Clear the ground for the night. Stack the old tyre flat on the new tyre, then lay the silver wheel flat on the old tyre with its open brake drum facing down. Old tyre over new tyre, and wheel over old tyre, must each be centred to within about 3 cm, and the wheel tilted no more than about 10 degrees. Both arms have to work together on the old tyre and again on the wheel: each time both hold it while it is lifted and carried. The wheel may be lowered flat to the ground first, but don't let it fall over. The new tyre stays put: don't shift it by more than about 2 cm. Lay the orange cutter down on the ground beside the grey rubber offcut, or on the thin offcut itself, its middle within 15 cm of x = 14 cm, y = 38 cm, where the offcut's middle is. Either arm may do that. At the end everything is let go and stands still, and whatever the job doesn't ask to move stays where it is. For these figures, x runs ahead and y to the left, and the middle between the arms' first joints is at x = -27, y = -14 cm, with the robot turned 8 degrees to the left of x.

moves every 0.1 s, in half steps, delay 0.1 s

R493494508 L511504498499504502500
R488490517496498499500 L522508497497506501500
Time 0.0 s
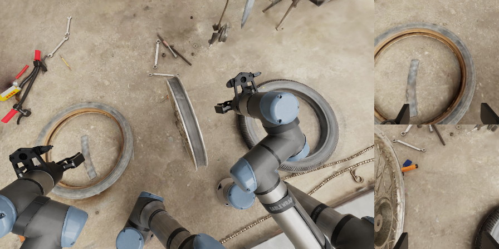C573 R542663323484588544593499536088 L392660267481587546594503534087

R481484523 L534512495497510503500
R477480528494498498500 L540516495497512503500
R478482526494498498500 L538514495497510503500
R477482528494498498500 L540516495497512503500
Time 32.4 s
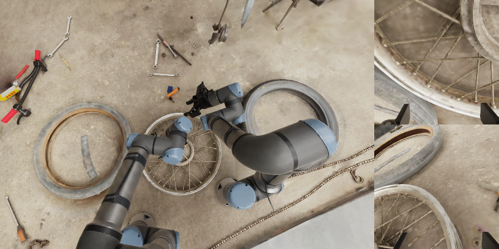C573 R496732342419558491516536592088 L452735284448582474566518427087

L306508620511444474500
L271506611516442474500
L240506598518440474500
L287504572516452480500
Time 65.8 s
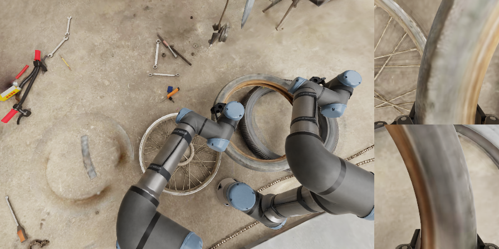C573 R665732344500600501596500529061 L547730308501600499596500529065

R541502504 L541506504
R541500504 L541504504
R544500503 L544504503
R546500502 L548504502
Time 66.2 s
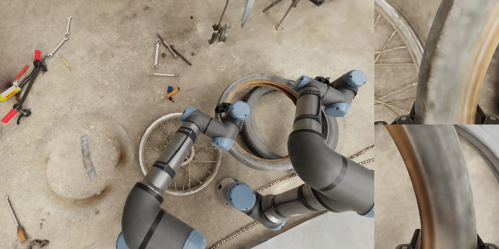C573 R670732344500600501596500529061 L552730308501600499596500529065

R548500502 L548506502
R550500503 L550506503
R550502503 L550506503
R550502503 L550506503
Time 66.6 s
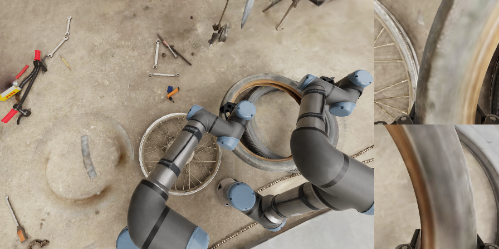C573 R675732344500600501596500529061 L557730308501600499596500529065

R541502504 L541506504
R541500504 L541506504
R541500504 L541506504
R544500503 L544506503
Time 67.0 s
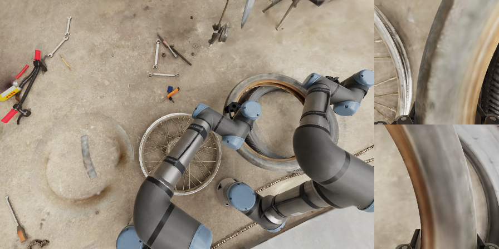C573 R681732345500600501596500529061 L563731309501600499596500529065

R546500502 L548506502
R548502502 L548506502
R550502503 L550506503
R550502503 L550506503
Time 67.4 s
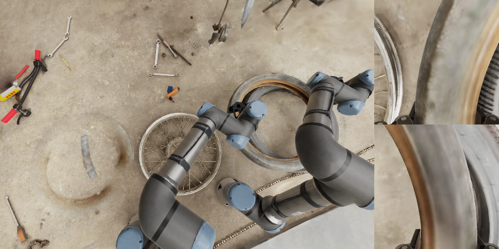C573 R686732345500600501596500529061 L568731309501600499596500529065

R550500503 L550506503
R542500502 L541506504
R542500502 L541506504
R542502502 L542506502
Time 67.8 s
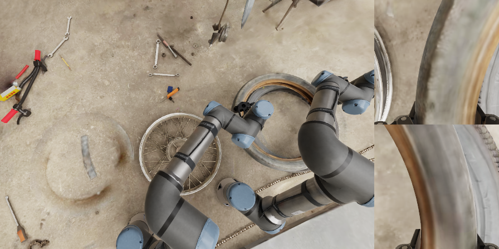C573 R692732345500600501596500529061 L574731309501600499596500529065

R544502503 L544506503
R545504504 L547508504
R548504502 L547508504
R550504503 L550508503
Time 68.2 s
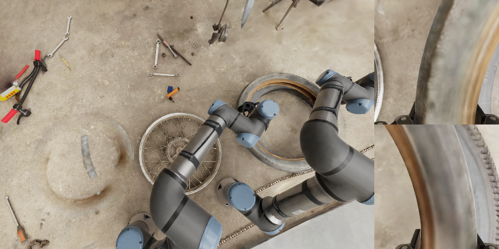C573 R697732345500600501596500529061 L579731309501600499596500529065

R550504503 L550508503
R547502504 L547508504
R545506504 L547510504
R545508504 L545514504
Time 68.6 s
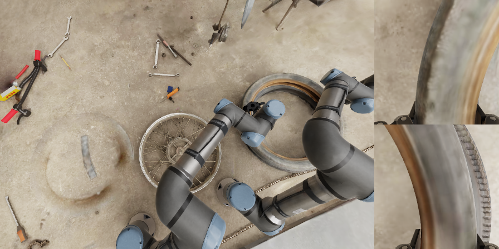C573 R703733345500600501596500529061 L585731309501600499596500529065

R546510502 L548516502
R545512504 L545516504
R542516502 L542522502
R537522503 L537528503
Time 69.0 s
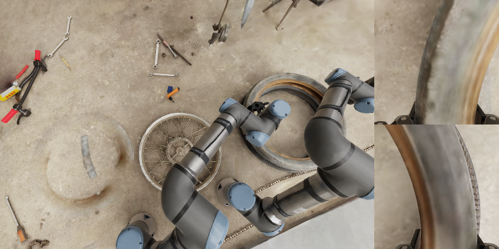C573 R709734346500600501596500529061 L590732310500600499596500529065

R527526501 L527530501
R519528500 L518532502
R510524501 L510528501
R508518503 L508526503
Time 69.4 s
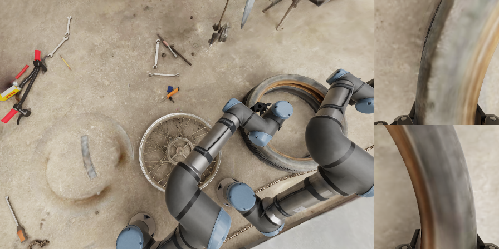C573 R712737346500600501596500529061 L593735310500600498596500529065

R504514501 L503520503
R502512501 L501518503
R502508501500500500527 L501514503500500500522
R500506500500500500527 L499512502500500500522
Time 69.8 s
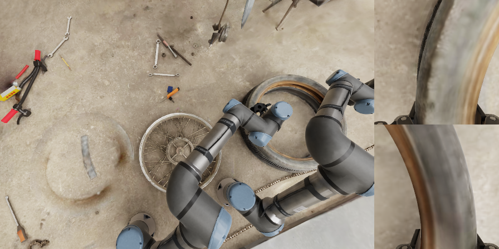C573 R712738346500600501596500529061 L594737310501600498596500529065

R500504500500500500527 L499510502500500500522
R500504500500500500527 L500508500500500500522
R500504500500500500522 L500508500499500502522
R500504500500500500506 L498508499497500501508
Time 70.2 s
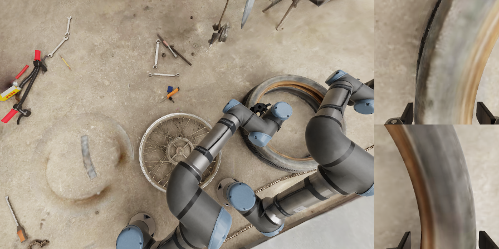C573 R712738346500600501596500529088 L594737310501600499596499529087

L498508499
L498508499
L498510499
L498510499
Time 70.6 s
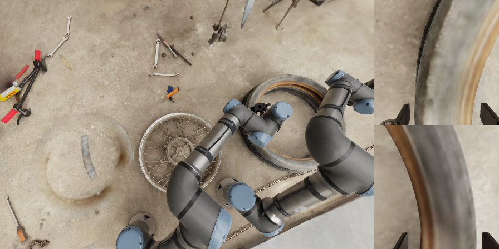C573 R712739346500600501596500529088 L594737310501600498596500529087

L497510501
L497506501
L499504502
R500488500 L500490500
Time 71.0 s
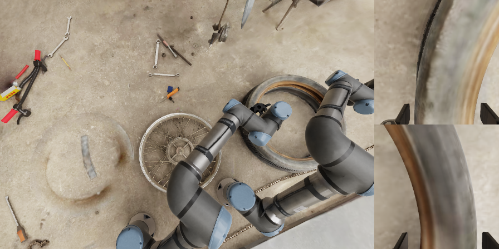C573 R712739346500600501596500529088 L594738310500600498596500529087

R500474500 L500476500
R500464500 L500464500
R501452503 L500456500
R501446503 L500448500
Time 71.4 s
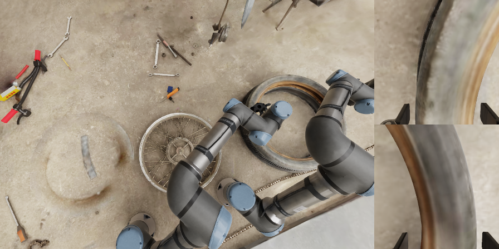C573 R712737346500600501596500529088 L594736310500600497596501529087

R501444503 L500442500
R499454502 L500452500
R497454501 L499452497
R494454500 L497452497
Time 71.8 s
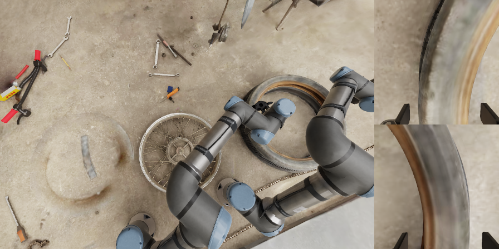C573 R712731346500600501596500529088 L594731310500600497596501529087

R491450501 L493448495
R489448502 L491446495
R487446502 L489444494
R487444502 L489444494
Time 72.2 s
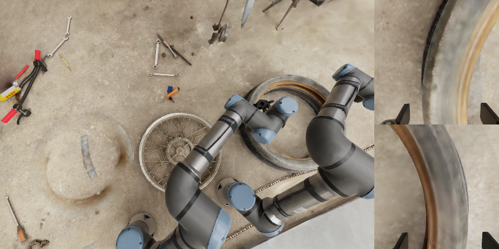C573 R711726346500600501596500529088 L593726309500600497596501529087

R487444502 L489444494
R485444501 L489442494
R489454500 L491452495
R491466501 L495464496
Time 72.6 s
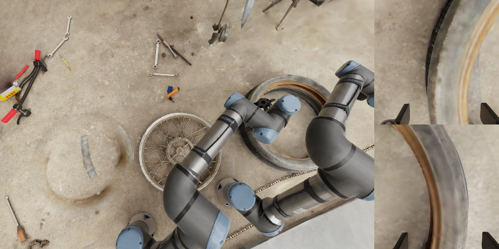C573 R709721346500600501596500529088 L592721309500600497596501529087

R496478501 L497474497
R497486501 L499482497
R499490502 L500486500
R499492502 L500488500
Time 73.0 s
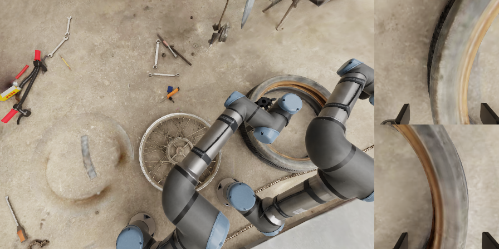C573 R709719346500600501596500529088 L591719308500600497596501529087

R499492502 L500490500
R499494502 L500490500
R500494500 L500492500
R500496500 L500492500
R500496500 L500492500
L500492500
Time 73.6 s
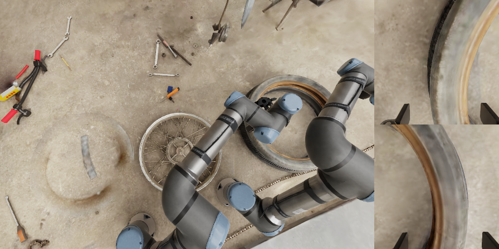C573 R709718346500600501596500529088 L591719309500600497596501529087

L500492500
L500492500
L500492500
L500496500
hold
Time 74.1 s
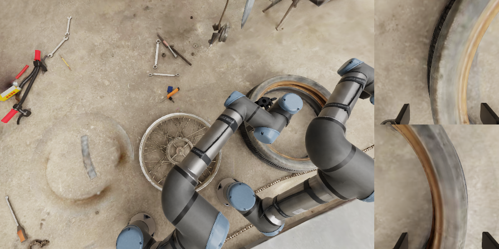C573 R709718346500600501596500529088 L591717309500600498596500529087

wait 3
L492500506
L465498519
L423494543498500499500
L370488566494500498500
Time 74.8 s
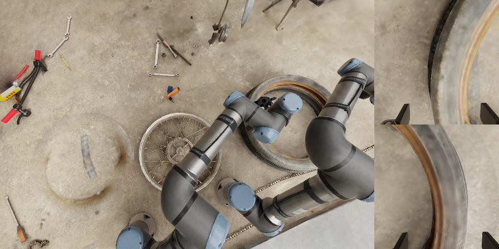C573 R709718346500600501596500529088 L589717310500600498596500529087

L314484586491502495500
L257482598489502494500
L298486576491502495500
L261486574490502492500
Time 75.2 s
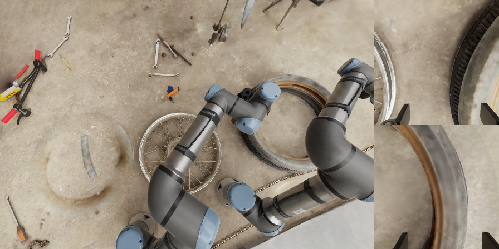C573 R709718346500600501596500529088 L566715320502600494596500528087

L223488562491502488500
L273492546493502491500
L229492532492502487500
L298496517495500490500
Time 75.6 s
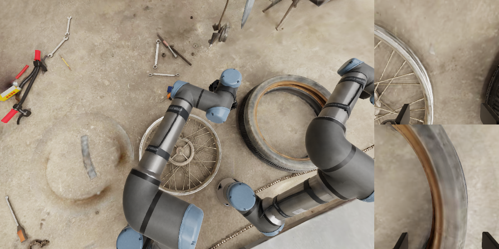C573 R709718346500600501596500529088 L537714328506599491596497527087

L253498503494500487500
L213502478495500483500
L262504476497500486500
L232510448499500480500
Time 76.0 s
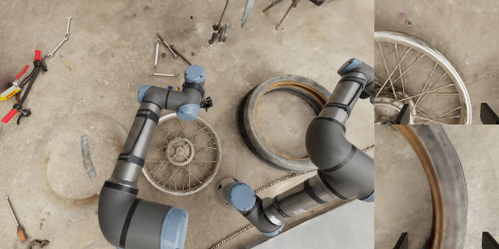C573 R709718346500600501596500529088 L510713328510599489596493527087

L306510454499500485500
L276516426500500481500
L259526396504500478500
L305522409504500482500
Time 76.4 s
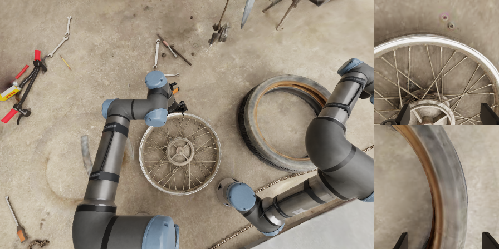C573 R709718346500600501596500529088 L482715322517598488595486527087

L298532381507500479500
L306540358510498478500
L308552336515498476500
L355544365513498481500
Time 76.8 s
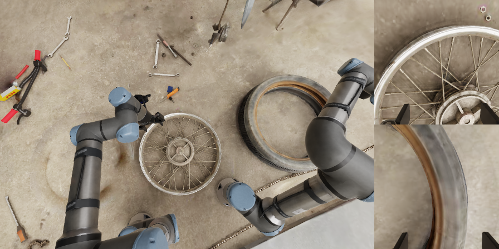C573 R709718346500600501596500529088 L453719306527596491593476527087

L375550357515498482500
L398556357517496483500
L412562354521496482500
L428568357522496485500
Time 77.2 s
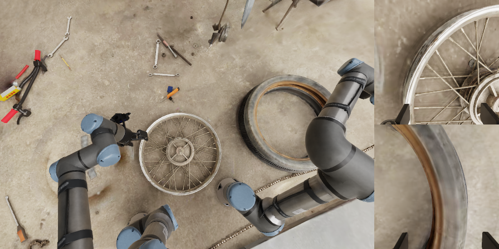C573 R709718346500600501596500529088 L438725288535594498591467526087

L447566370522496487500
L463562391521496488500
L475552415518496492500
L486538440513498494500
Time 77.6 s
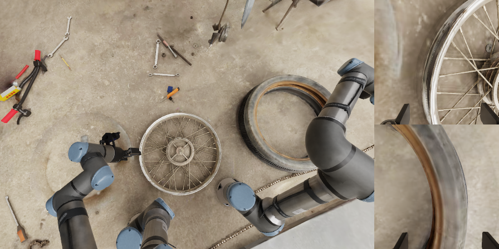C573 R709718346500600501596500529088 L431732273540592507588460524087

L493526461508498496500
L497514480
L500508489
L499504496
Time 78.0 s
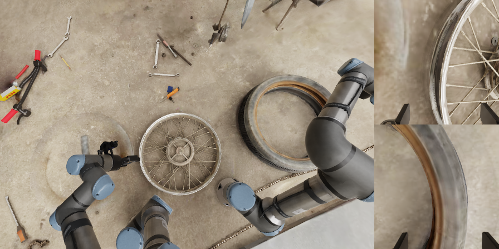C573 R709718346500600501596500529088 L430735269541591510588458524087

hold
hold
R488496504
R456488516503500503500
R401476533504500506500
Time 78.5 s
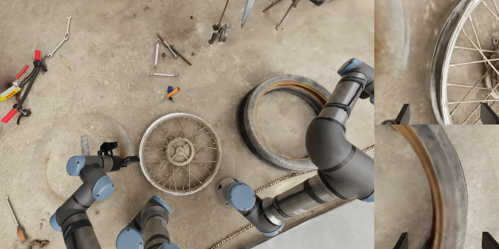C573 R708718346500600501596500529088 L430736268541591510587458524087

R337462546507502511500
R270450554508502513500
R304458542506502513500
R258456534507502515500
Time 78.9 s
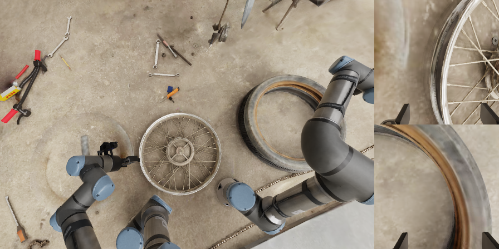C573 R688713352496600504596503528088 L430736269541591510587458524087

R213456518506502519500
R263466510505502515500
R215466489506502519500
R289478484503500514500
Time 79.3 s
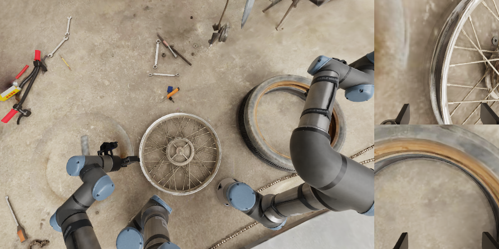C573 R658708354489599507596509528088 L430736269541591510587458524087

R241482458501500520500
R201490427500500523500
R252496432499500521500
R226506400498502525500
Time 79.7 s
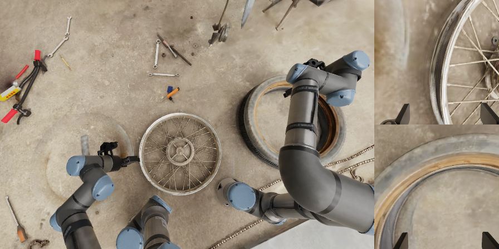C573 R626706349481598507595517528088 L430736269541591510587458524087

R302508418498502518500
R277520386494502521500
R265534356492500523500
R310532379493500519500
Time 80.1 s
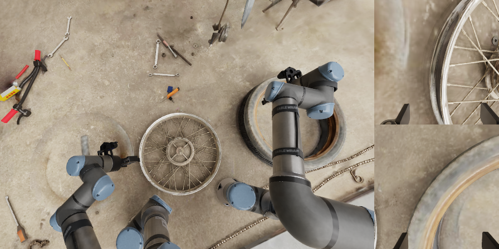C573 R599707338472596506593525527088 L430736269541591510587458524087

R305544356491500520500
R316554343488500521500
R325564331486500521500
R344568331486498521500
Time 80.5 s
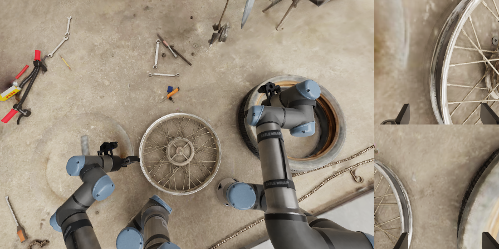C573 R575712320464593502590534525088 L430736269541591510587458524087

R375564351488498517500
R411550385490498511500
R444534425493500508500
R469520457496500505500
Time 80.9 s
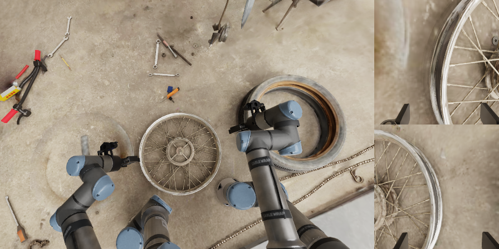C573 R561718305459591498588541524088 L430736269541591510587458524087

R485512478
R493506489
R496504494
R499502497
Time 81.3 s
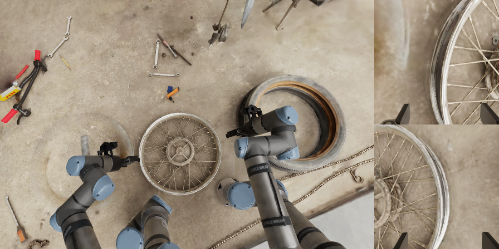C573 R559720301457590497587542524088 L430736269541591510587458524087

hold
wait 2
R494512498500500500466 L504504501500500500466
R488524498498500499466 L506510502500500500466
R484534498498500499466 L508516503500500500466
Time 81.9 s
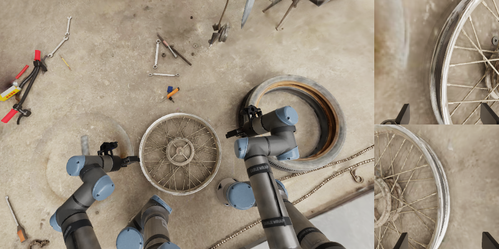C573 R558721301457590497587542524088 L430736269541591510587458524087

R482540498 L510520501
R480544497500500500481 L510522501500500500474
R482542498 L510522501500500500490
R480542497 L510522501
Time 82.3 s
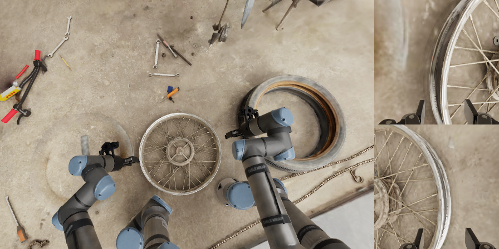C573 R556725301457590497587543524054 L431738269541591510588458524053

R479544499 L510524501
R479544499 L510524501
R479546499 L512524502
R480546497 L512524502
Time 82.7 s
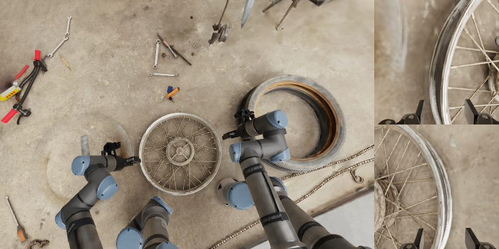C573 R553730300457590497587543524054 L432740269541591510588458524053

R480546497 L512524502
R480546497 L511524504
R480546497 L511524504
R484536498 L509520503
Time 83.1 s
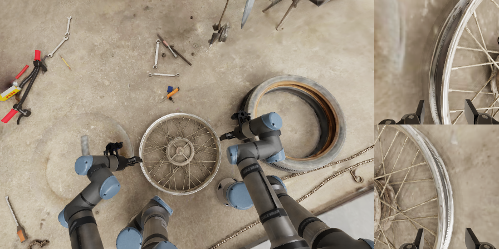C573 R551736300457590497587543524054 L434743269541591510588458524053

R484536498 L508518501
R485532499 L508518501
R485532499 L508518501
R486532497 L508516501
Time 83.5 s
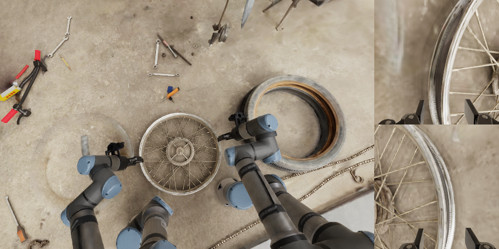C573 R549740300457590497587543524054 L434745270541591510588458524053

R486530497 L508516501
R488528498 L506514500
R488526498 L506514500
R490522499 L506512502
